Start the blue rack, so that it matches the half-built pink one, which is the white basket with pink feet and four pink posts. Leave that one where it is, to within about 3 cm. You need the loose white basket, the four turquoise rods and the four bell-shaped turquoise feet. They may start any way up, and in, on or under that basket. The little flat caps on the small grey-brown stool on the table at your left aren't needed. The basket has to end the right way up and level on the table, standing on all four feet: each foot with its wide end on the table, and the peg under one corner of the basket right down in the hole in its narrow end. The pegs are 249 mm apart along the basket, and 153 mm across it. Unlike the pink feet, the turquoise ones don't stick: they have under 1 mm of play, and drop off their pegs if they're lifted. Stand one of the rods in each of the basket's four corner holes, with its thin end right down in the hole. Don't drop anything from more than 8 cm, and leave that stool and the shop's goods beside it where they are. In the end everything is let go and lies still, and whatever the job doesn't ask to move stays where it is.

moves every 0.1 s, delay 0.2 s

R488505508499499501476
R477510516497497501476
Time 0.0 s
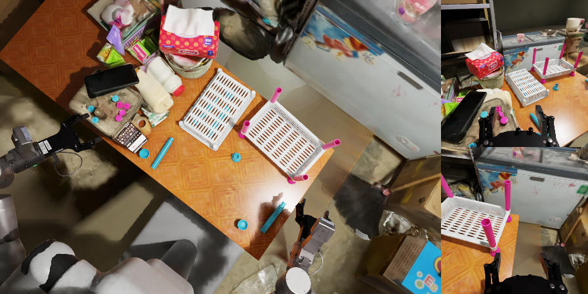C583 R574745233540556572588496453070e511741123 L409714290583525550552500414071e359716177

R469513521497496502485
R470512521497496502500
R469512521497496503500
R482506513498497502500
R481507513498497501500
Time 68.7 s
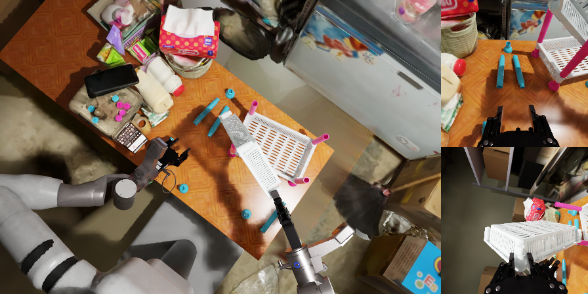C583 R533698245463502593518598505021e566680105 L467762285558555560576491436046e354700243

R506503494500502507490
R504503494500501507490
R502504497499500504490
R502502499
hold
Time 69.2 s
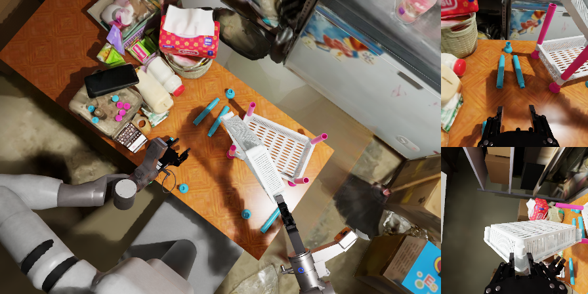C583 R536698243464499593510599504021e562688101 L467762285558555560576491436046e354700243

hold
hold
R505493500501502501490
R510487500501504501490
R515481500501506502490
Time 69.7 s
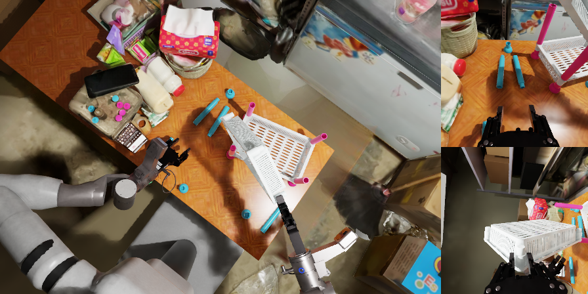C583 R536698242465499594509600504021e560691100 L467762285558555560576491436046e354700243

R518479500501507503490e473552502
R523479499503509503490
R525481499503509503490
R515491499501505501490e485525507
R514492500502505501490
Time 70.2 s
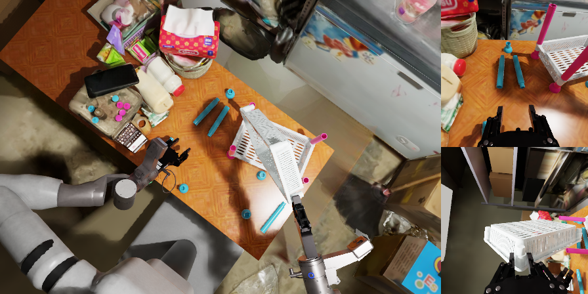C583 R546690243476498597507600504021e552707100 L467762285558555560576491436046e354700243

R518495500501507502490
R517496500501506501490e488518508
R508498500501503501490e485522511
R509495500502503502490
R510497500501504501490
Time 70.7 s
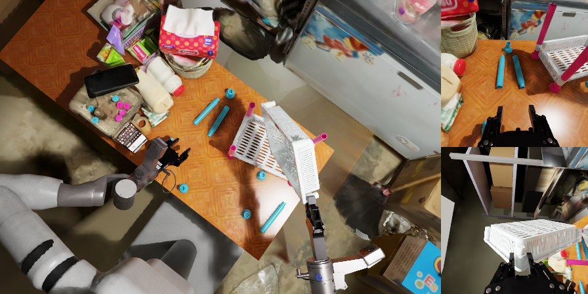C583 R553688243486497599506600504021e546716103 L467762285558555560576491436046e354700243

R510498500501504500490e490515509
R508498500500503500490e487518512
R508496500501503501490
R509496500502503501490
R508498500e491512510
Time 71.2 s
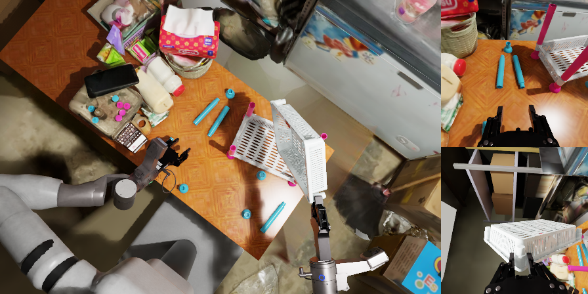C583 R557687243491496600505600504021e541723107 L467762285558555560576491436046e354700243

R505499500e492510509
R503497500
R501498500
hold
hold
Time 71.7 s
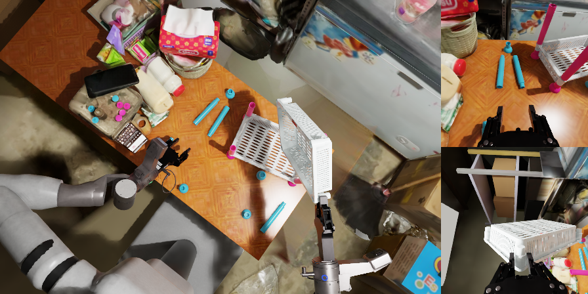C583 R560687243493495600504600506021e539726109 L467762285558555560576491436046e355702243

L509501499501502500500e504508499
L533501495504507498500e515526499
L562500487507514496500e531544499
L581497479509518496500e544550501
L581493475510517497500e549544504
L559492479507512498500e538528504
L526496490503505499500e518511502
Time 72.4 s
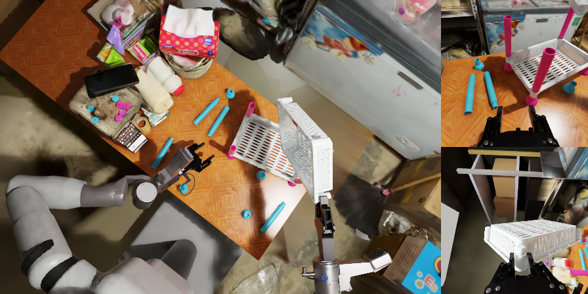C583 R560687243493495600504600506021e539726109 L492761279571546553561497421046e365715243

L506499499
hold
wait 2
L508505506e508507498
L523513517500499499500e522517495
L527514520e526518495
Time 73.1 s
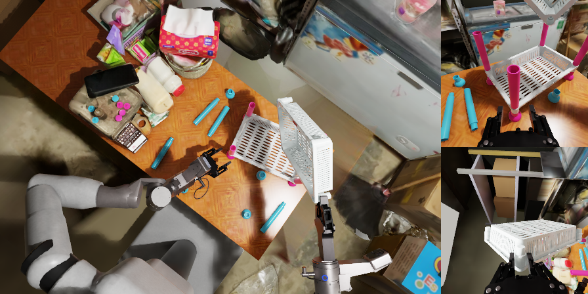C583 R560687243493495600504600506021e539726109 L504760275576542550554501416046e374722244

L515507512e515510498
L504501504
hold
hold
hold
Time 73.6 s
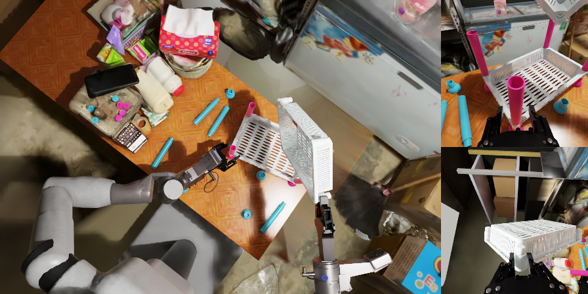C583 R560687243493495600504600506021e539726109 L511763281576542550555500417046e381727243

L500500500500500500494
L500500500500500500494
L500500500500500500488
L500500500500500500488
L500501500500500500488
L500501500500500500488
L500500500500500500488
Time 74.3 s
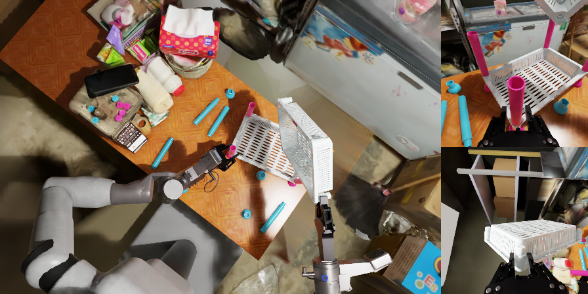C583 R560687243493495600504600506021e539726109 L511763281576541550555500417031e381727243

L500500499500500500488
L500500499500500500489
L500500499500500500489
L500500500500500500494
L502500505500503500494
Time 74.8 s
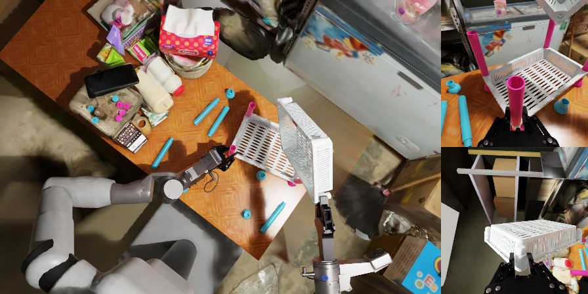C583 R560687243493495600504600506021e539726109 L511763281576541550555500417019e381727243

L504499509500505500494
L504499516501505500504
L505499518501505500500
L505499518500505500500
L504499516501504501500
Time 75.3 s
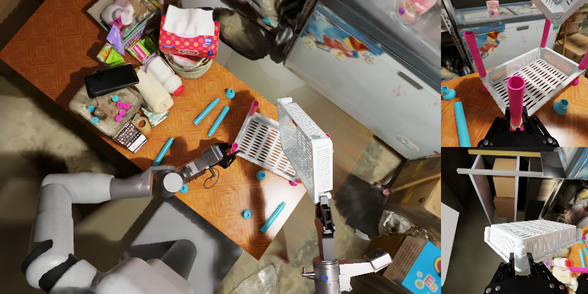C583 R560687243493495600504600506021e539726109 L513763283580541544549500413019e381725245

L504499516501504501500
L505499515501505500500
L504499515501504500500
L504500514501504500500
L504500512500504500500
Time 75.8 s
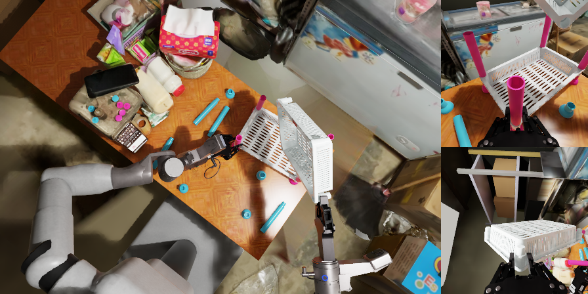C583 R560687243493495600504600506021e539726109 L516763289583542537540500408019e383722250

L504500512500503500500
L503499511501503500500
L503499509
L503500508500502500500
L504500507500503500500
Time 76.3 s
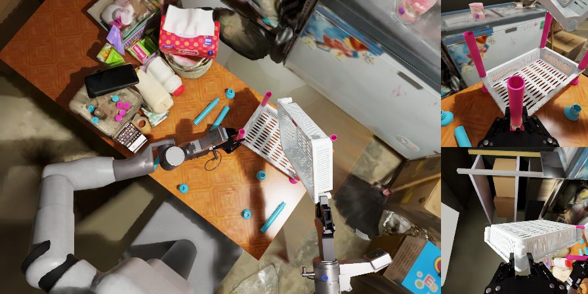C583 R560687243493495600504600506021e539726109 L518763293586541531534500406019e385721253

L503500507
L503500506500502500500
L503500505
L502500505501501501500
L501500503
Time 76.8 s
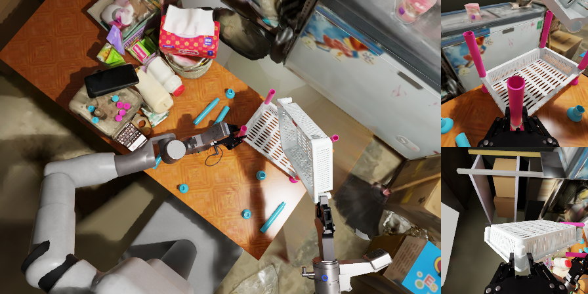C583 R560687243493495600504600506021e539726109 L520763296587541527530500405019e386720254

L502500503500502500500
L503500504
L503500506500501500500
L503500505500502500500
L502500505
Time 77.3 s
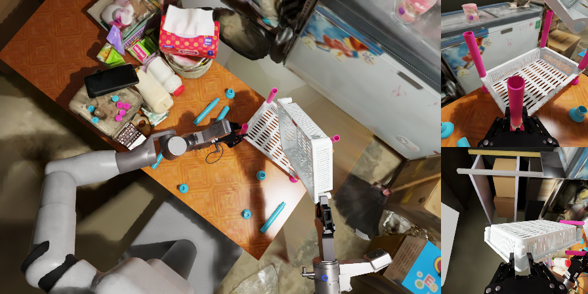C583 R560687243493495600504600506021e539726109 L521763297587541525528500404019e387719255

L502500505500502500500
L503500504
L502500504
hold
hold
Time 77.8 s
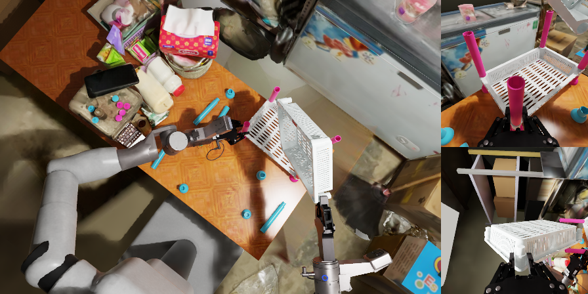C583 R560687243493495600504600506021e539726109 L522763299588541522525500403019e389719256

hold
L500500501501500500527
L500500501501500500527
L500500500500500500518
hold
